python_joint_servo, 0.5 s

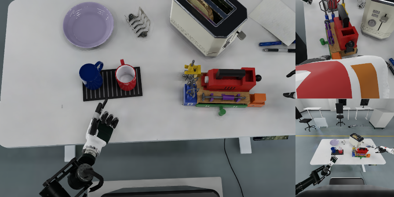R joints 35 -62 32 65 -56 17 4, 445 -417 165, 25 76 -59, 95 -31 0, 55, tips -52 96 198, -57 168 213, -55 106 159, -75 108 152, -96 111 146. L joints -8 20 -36 -86 -20 15 -23, 415 171 111, 92 -4 40, 39 -8 -92, 83, tips 32 86 187, 34 197 195, 42 129 142, 58 138 132, 77 146 123. Camera 166 35 1075, 26 -1 -97, -3 -100 0
right.servo_j([0.615, -1.090, 0.566, 1.136, -0.978, 0.296, 0.066])
right.gripper.move(0.055)
right.move_thumb(-0.052, 0.096, 0.198)
right.move_index(-0.057, 0.168, 0.213)
right.move_middle(-0.055, 0.106, 0.159)
right.move_ring(-0.075, 0.108, 0.152)
right.move_little(-0.096, 0.111, 0.146)
left.servo_j([-0.138, 0.355, -0.635, -1.496, -0.351, 0.255, -0.406])
left.gripper.move(0.083)
left.move_thumb(0.032, 0.086, 0.187)
left.move_index(0.034, 0.197, 0.195)
left.move_middle(0.042, 0.129, 0.142)
left.move_ring(0.058, 0.138, 0.132)
left.move_little(0.077, 0.146, 0.123)

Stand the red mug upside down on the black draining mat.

right.gripper.move(0.060)
left.servo_j([-0.234, 0.422, -0.535, -1.507, -0.142, 0.427, -0.391])
left.gripper.move(0.088)
left.move_thumb(0.032, 0.087, 0.187)
left.move_index(0.034, 0.197, 0.196)
